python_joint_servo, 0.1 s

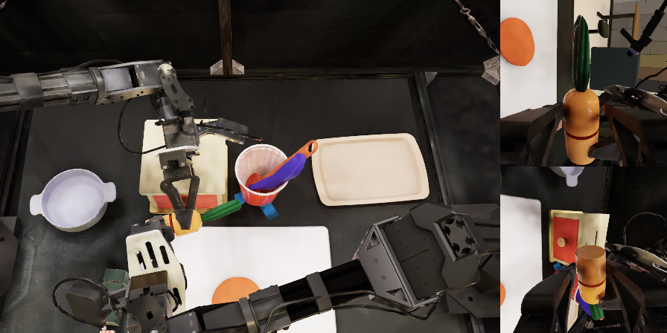R joints 17 44 -41 -53 94 4, 4 87 192, 79 16 -59, 57 15 81, 35. L joints 28 22 3 -60 92 32, 21 49 192, -89 -21 -41, -42 -4 91, 42. Camera -219 -29 866, 44 -2 -90, -2 -100 2
right.servo_j([0.290, 0.763, -0.723, -0.927, 1.636, 0.066])
right.gripper.move(0.035)
left.servo_j([0.497, 0.386, 0.053, -1.052, 1.610, 0.552])
left.gripper.move(0.042)

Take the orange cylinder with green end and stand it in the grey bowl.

right.servo_j([0.290, 0.760, -0.714, -0.927, 1.631, 0.071])
right.gripper.move(0.021)
left.servo_j([0.499, 0.389, 0.058, -1.051, 1.607, 0.561])
left.gripper.move(0.021)
